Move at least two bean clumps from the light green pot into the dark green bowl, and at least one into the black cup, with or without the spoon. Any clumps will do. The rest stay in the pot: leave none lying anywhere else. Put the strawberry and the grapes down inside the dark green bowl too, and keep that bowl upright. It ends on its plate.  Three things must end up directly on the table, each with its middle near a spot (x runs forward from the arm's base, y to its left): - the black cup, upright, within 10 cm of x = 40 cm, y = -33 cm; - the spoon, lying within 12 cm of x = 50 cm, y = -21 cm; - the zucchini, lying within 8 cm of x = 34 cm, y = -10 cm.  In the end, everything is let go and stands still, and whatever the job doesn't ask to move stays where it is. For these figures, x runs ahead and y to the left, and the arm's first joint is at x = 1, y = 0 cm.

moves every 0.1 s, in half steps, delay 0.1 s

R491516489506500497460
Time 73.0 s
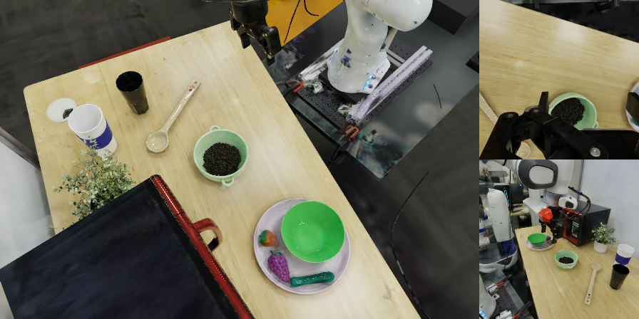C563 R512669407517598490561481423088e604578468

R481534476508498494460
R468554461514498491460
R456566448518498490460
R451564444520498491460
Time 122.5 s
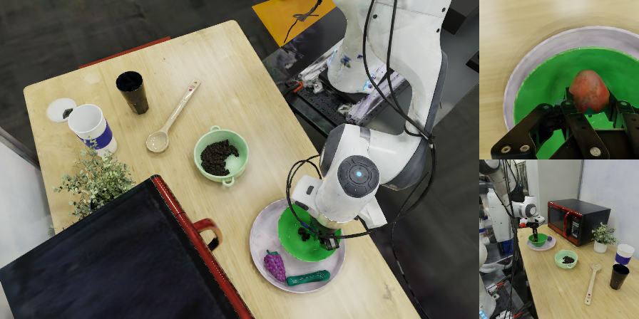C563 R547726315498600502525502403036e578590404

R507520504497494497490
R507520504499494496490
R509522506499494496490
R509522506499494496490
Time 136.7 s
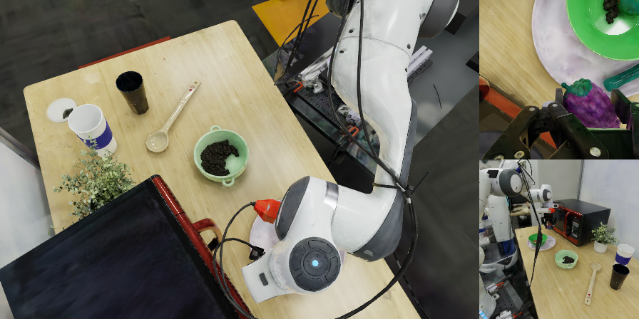C563 R520711292494598518593512465058e565610387

R500500511
R500500508
R500500506
R497498503
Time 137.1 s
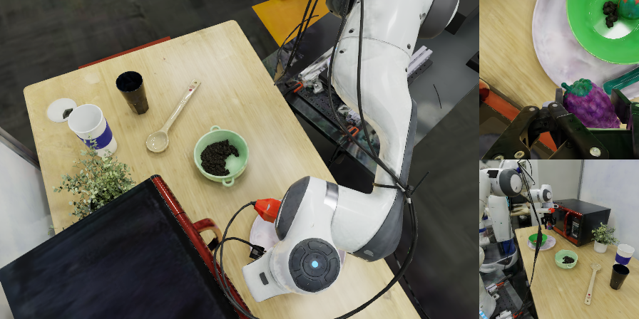C563 R520711293495598520593512465058e565610387

hold
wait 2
R513496515496514501490
R527494532492526500490
R546490550484540502490
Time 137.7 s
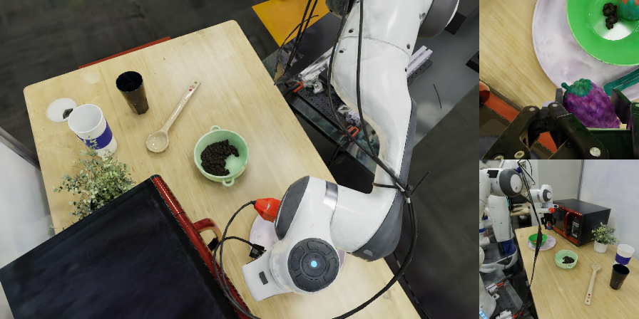C563 R520711293496598520592512463058e565609388

R557484564480548503490
R566480578477552503490
R570478585477554503490
R573482591477554503490
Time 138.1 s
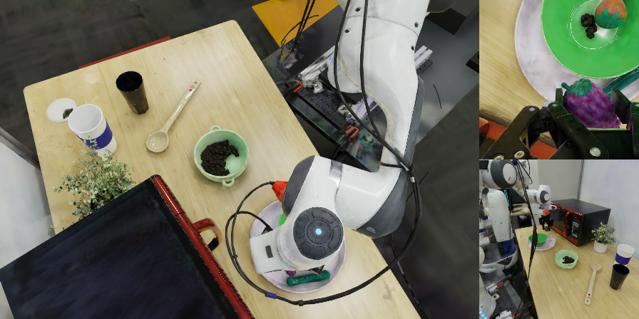C563 R527711299499599513583508444058e568600395

R573486591477556503490
R565514580482544504490
R556540569486534503490
R539562546492522503490
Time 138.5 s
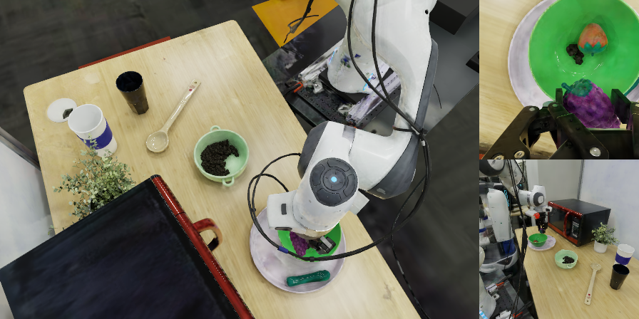C563 R535711309501600504568502426058e573590405

R524570527494514503490
R513564510494510503490
R507554499494508503490
R504538493494506503490
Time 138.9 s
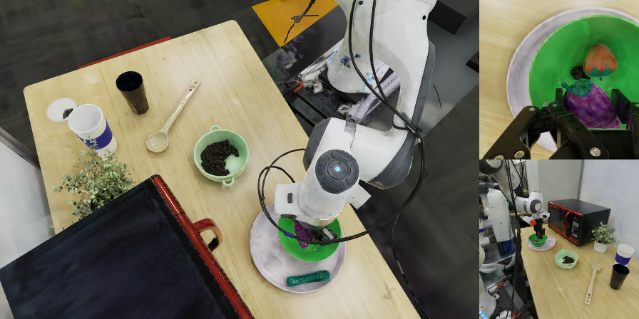C563 R539720315501600502564501423058e574589407

R504532490496506501490
R504528490496506501490
R503526489496506501490
R503526489496506501490
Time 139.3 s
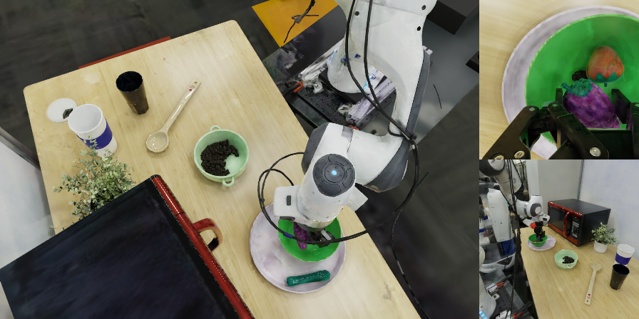C563 R539725315501600502563501423058e573591405

R503524489497504503490
R503524489497504503490
R503522489496504504490
R503518489496504504490
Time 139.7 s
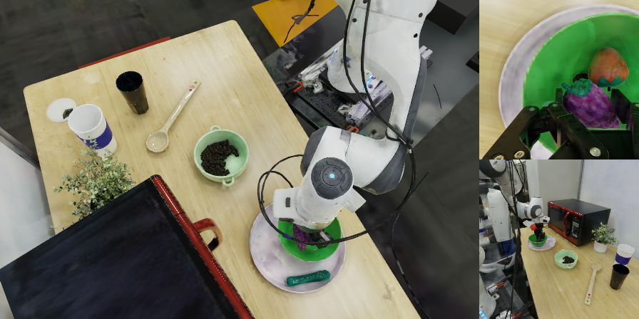C563 R539728315501600502563501422058e572592403

R503512489496504504490
R503508489497504503490
R501504490497504503490
R501504490497504503490
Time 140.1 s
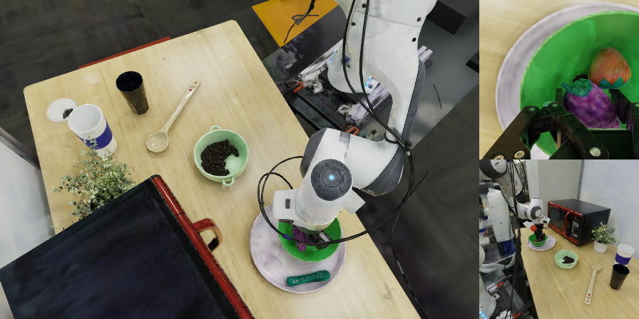C563 R539729315501600502563501422058e572593402

R503504491
R503504494
hold
hold
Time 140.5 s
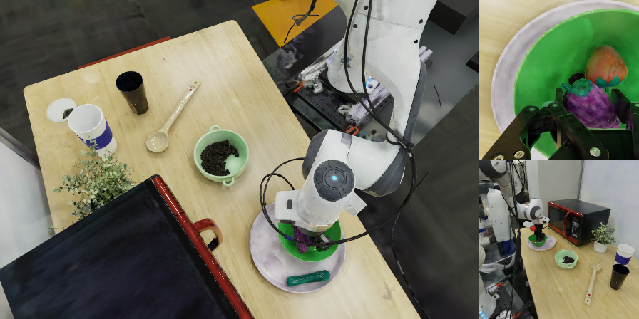C563 R539730314500600501562501421058e572593402

hold
hold
hold
hold
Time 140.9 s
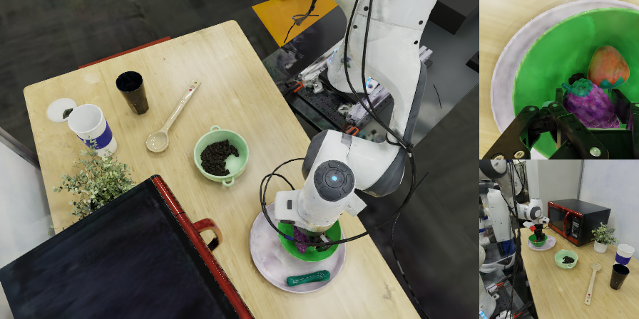C563 R539730314500600501561501421058e573593402

hold
hold
hold
hold
R500498500500500500514
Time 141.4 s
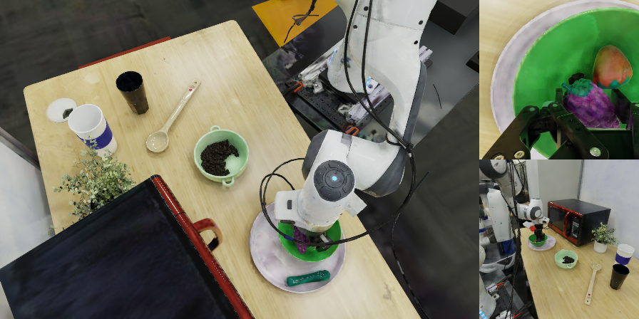C563 R539730314500600501561501421058e573593402

R500498500500500500513
R500498500500500500513
R500498500500500500508
hold
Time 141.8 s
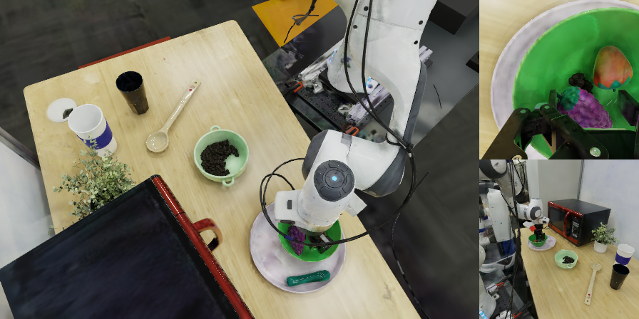C563 R539730314500600501561501421071e573593402

hold
hold
hold
hold
